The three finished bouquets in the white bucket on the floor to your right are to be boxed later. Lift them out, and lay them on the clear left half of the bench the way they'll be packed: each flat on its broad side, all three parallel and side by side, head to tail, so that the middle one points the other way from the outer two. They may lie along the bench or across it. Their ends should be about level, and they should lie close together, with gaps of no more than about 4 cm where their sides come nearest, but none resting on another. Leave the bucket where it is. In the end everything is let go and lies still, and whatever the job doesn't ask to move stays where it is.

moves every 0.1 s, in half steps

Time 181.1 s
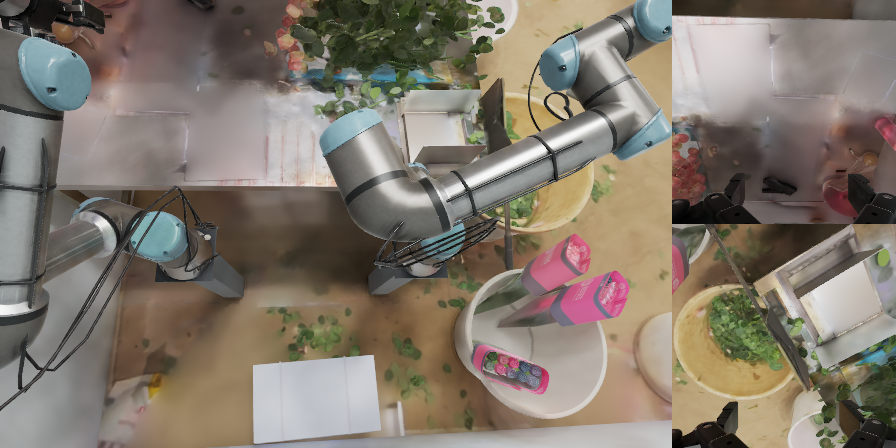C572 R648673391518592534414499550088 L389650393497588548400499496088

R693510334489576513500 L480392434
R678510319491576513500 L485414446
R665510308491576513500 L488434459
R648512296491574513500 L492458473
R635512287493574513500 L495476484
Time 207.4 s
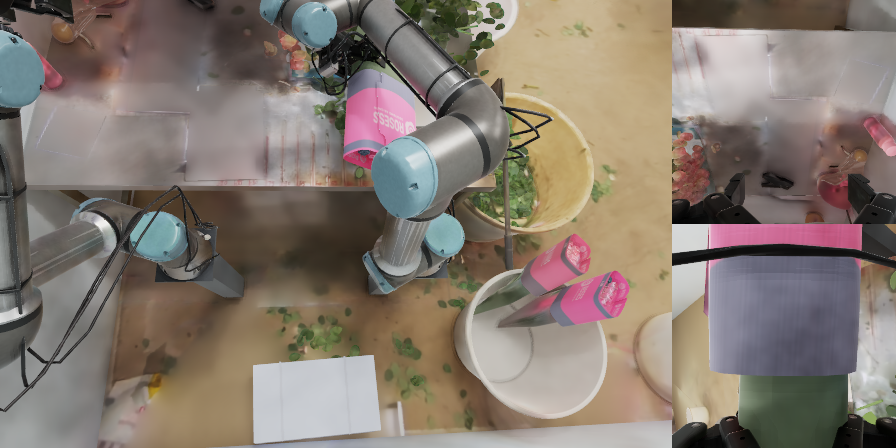C572 R543702418578563501437577506066 L386636384497588548400499496088

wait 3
R454490498502494502490
R408480496502484504490
R368458493499482494490
R344438491496482482490
R329434505491492489490
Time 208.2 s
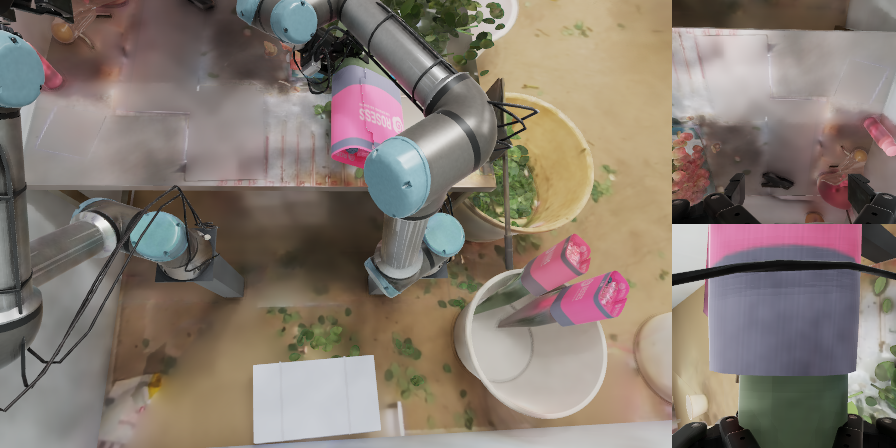C572 R529697418578562506438578502066 L386636384497588548400499496088

R322436521488502501490
R315460526496516526490
R309484528502526548490
R310506516515538560490
R311520506526546567490
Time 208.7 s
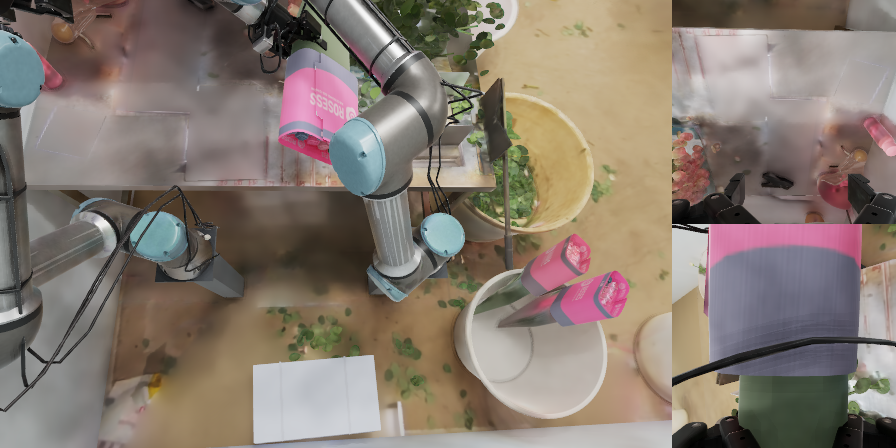C572 R502692421569572500428569507066 L386636384497588548400499496088

R314528490535554565490
R317530478537560561490
R320530466537566557490
R321530456535570555490
R320530448532574553490
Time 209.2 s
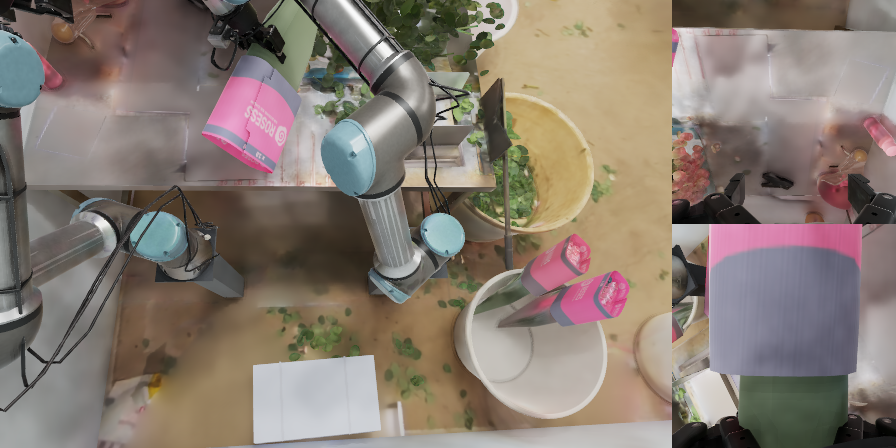C572 R474696418542591498418538543066 L386636384497588548400499496088

R318530440528576553490
R313530434521576554490
R311530429515576554490
R308528427509570555490
R306524427505564557490
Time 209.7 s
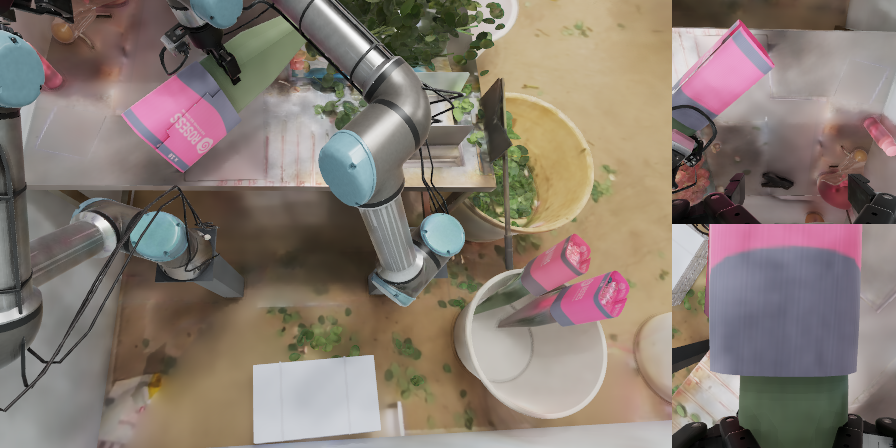C572 R446701408514599498435510575066 L386636384497588548400499496088

R303520433499550558490
R301518439497540560490
R297516452496516564490
R296516466498496566490
R304514487504472567490
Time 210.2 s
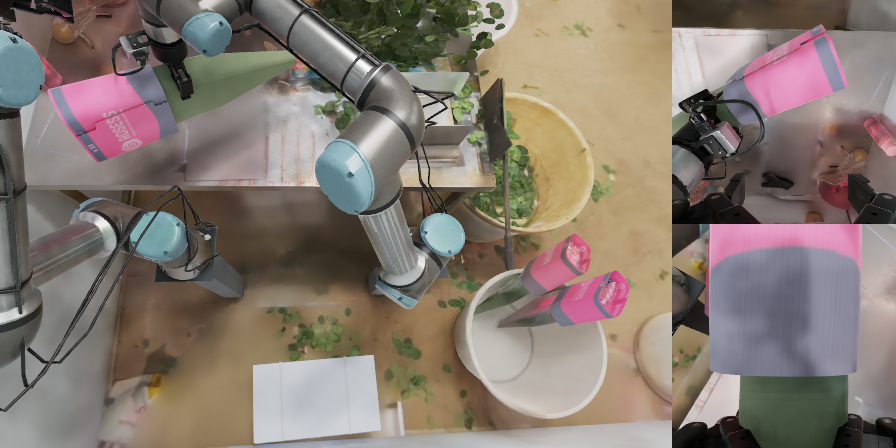C572 R416703400481598498448492585066 L386636384497588548400499496088

R315510504512454565490
R335508522523442562490
R353506533531434557490
R372504543540432554490
R387504550544430548490
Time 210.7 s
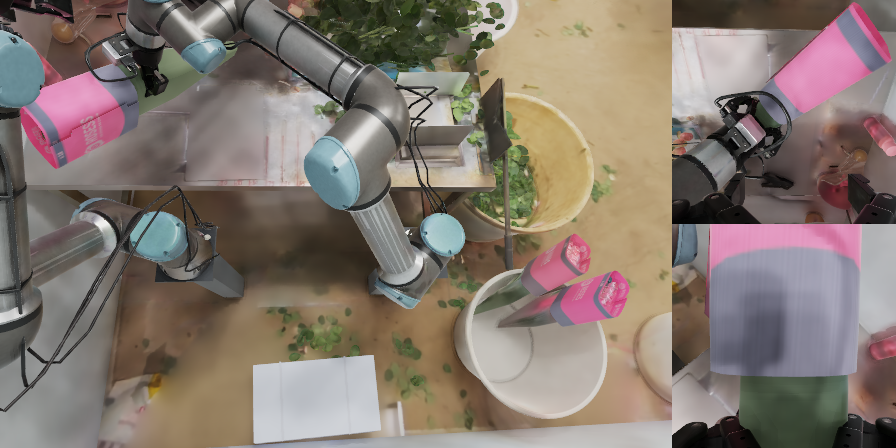C572 R391703403451587499433464564065 L386636384497588548400499496088

R401504556550432545490
R411504559555432543490
R416504563559434541490
R420502567563436540490
R419506573567440542490
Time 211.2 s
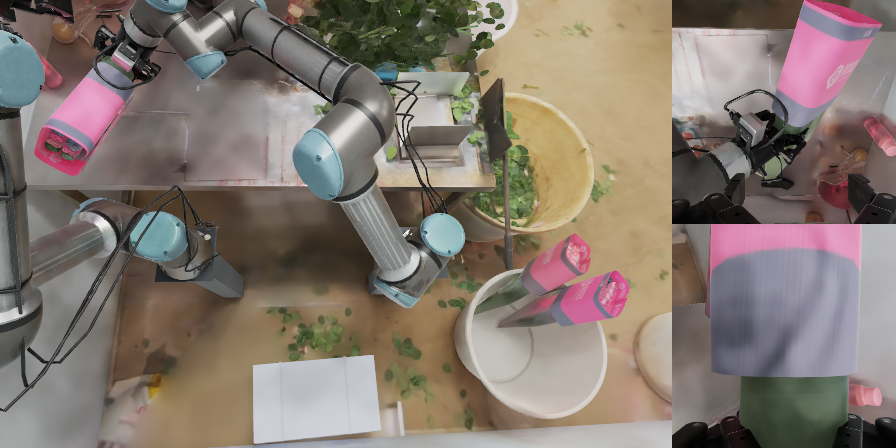C572 R377704412433574501428435524065 L386636384497588548400499496088

R417508577569444542490
R403526582552466547490
R386542586534486551490
R394574583504504545490
R409602578481516536490
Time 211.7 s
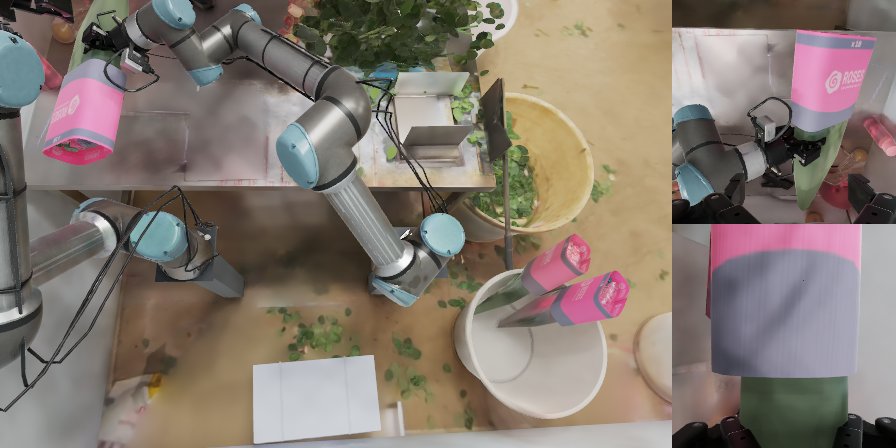C572 R362709424417555505444417497065 L386636384497588548400499496088

R428634564476512524490
R441658551481506514490
R453654534487502507490
R460646521494500503490
R473606512
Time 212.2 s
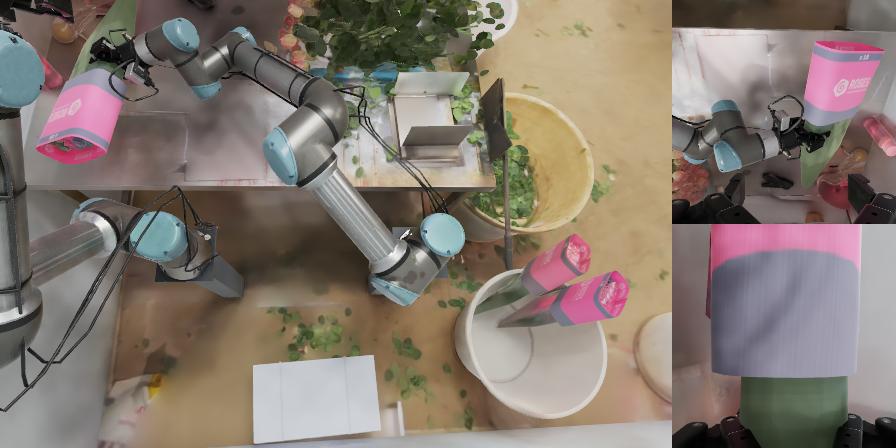C572 R353729432413549504451413506065 L386636384497588548400499496088

R482570504
R488540499
R494520499
R496510500
R498506500
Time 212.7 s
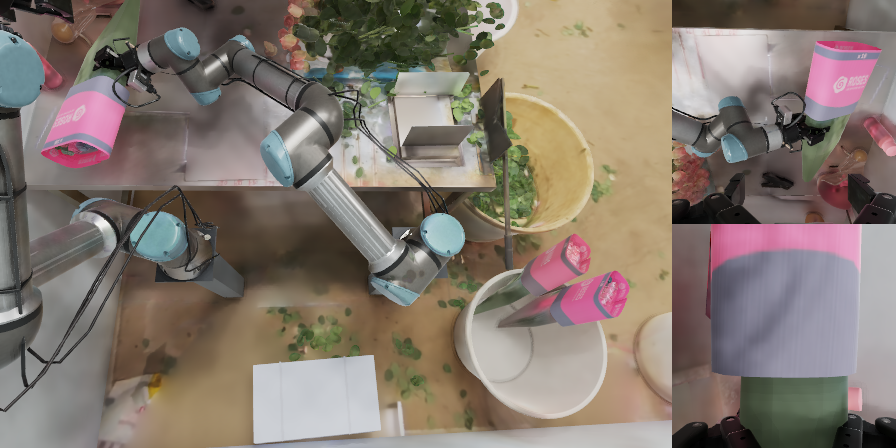C572 R352736432413549503451413507065 L386636384497588548400499496088

R498504498
hold
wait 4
R494508499500498502490
R486516499
R474532496501496506490
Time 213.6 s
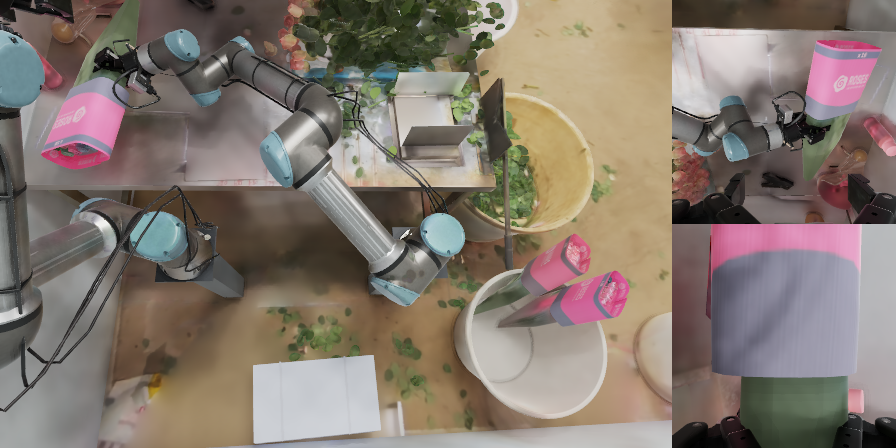C572 R351737432413548503452413507065 L386636384497588548400499496088

R466544495503496508490
R462556493503496508490
R464566493503496508490
R468566493501498506490
R474564496
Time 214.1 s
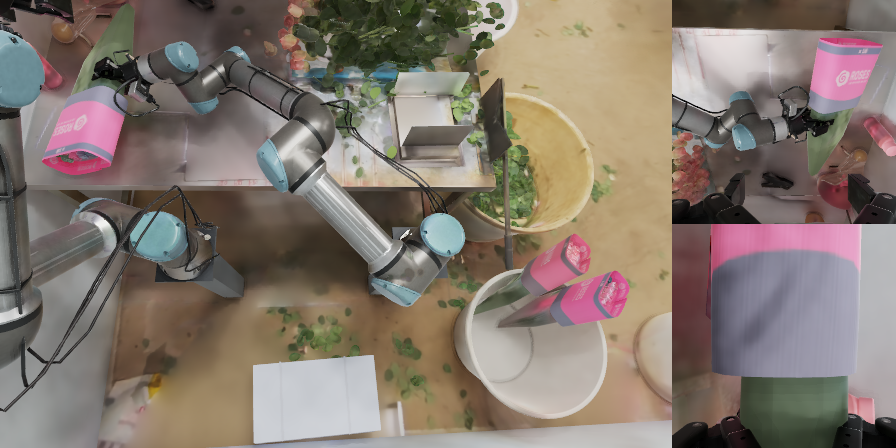C572 R346746431411545502455411505065 L386636384497588548400499496088

R482556496
R488548499500498502490
R492538499
R496530500
R498520500
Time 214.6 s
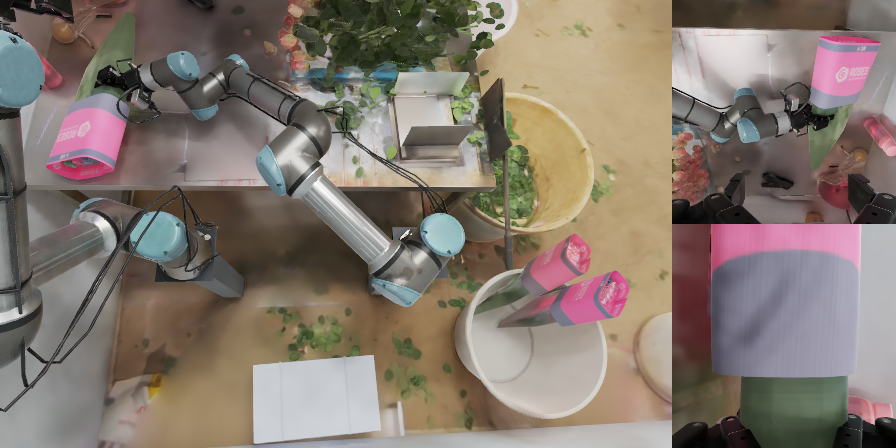C572 R344752430410544501456410504065 L386636384497588548400499496088

R500512500
R500508502
R500506502
hold
hold
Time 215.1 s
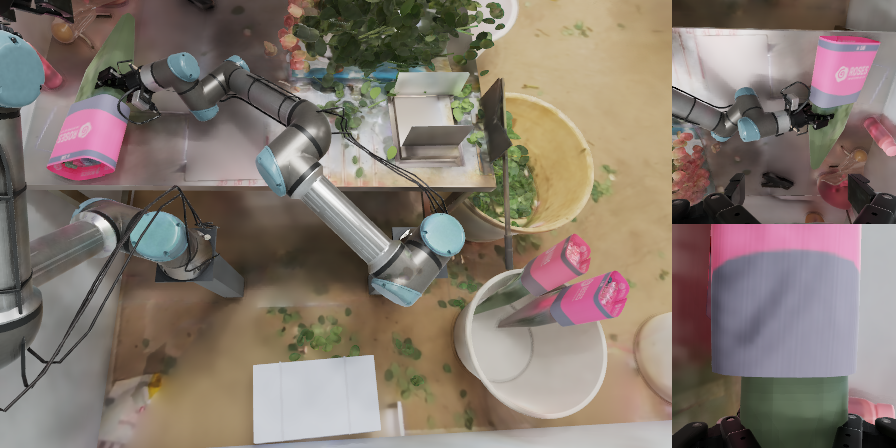C572 R344753430410544501456410504065 L386636384497588548400499496088

hold
hold
hold
R502504500500500500524
R502508500500500500524
